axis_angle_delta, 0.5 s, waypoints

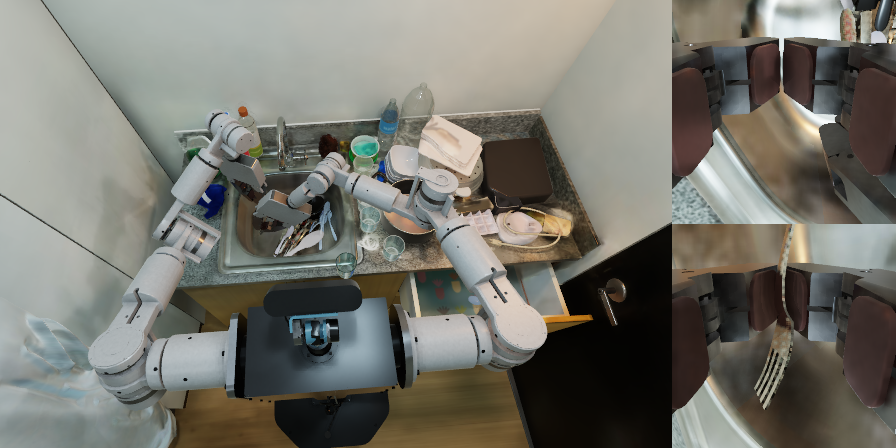R 535 227 334, 14 53 -84, -19 -81 -55, 18. L 632 238 388, 5 -3 -100, -48 -87 0, 16. Camera -114 -25 1571, 46 -3 -89, -7 -100 0

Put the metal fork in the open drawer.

right position: -1.4 -2.6 2.9; rotation: -0.77 0.41 -0.49 0.2; gripper: 1.8
left position: 0.0 0.0 0.0; rotation: 0.28 0.95 0.16 0.7; gripper: 1.8
